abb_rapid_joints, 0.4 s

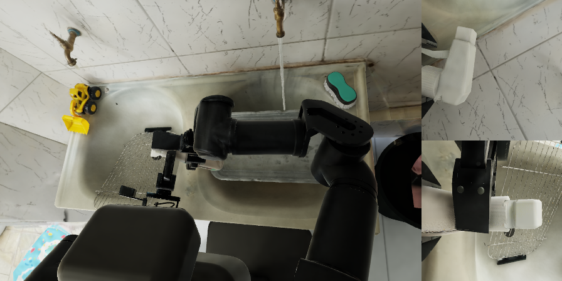R joints -63 -17 76 -112 -62 74 5, 318 119 102, 0 50 -87, 100 0 0, 51. L joints 45 22 -22 -131 61 -27 6, 326 172 138, 100 -6 -3, 0 -46 89, 56. Camera 145 -196 867, 27 30 -91, 8 -95 -29
T_ROB_R: MoveAbsJ [-63.2,-16.9,75.8,-112.1,-61.7,73.8,4.8], vmax, fine, tool0;
T_ROB_R: g_MoveTo 50.7;
T_ROB_L: MoveAbsJ [44.6,21.6,-22.1,-130.9,61.4,-27.2,6.4], vmax, fine, tool0;
T_ROB_L: g_MoveTo 55.6;

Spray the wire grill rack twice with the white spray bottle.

T_ROB_R: MoveAbsJ [-63.3,-16.9,75.8,-112.1,-61.8,73.7,5.0], vmax, fine, tool0;
T_ROB_R: g_MoveTo 11.7;
T_ROB_L: MoveAbsJ [44.8,21.6,-21.9,-130.9,61.6,-27.4,6.6], vmax, fine, tool0;
T_ROB_L: g_MoveTo 96.5;
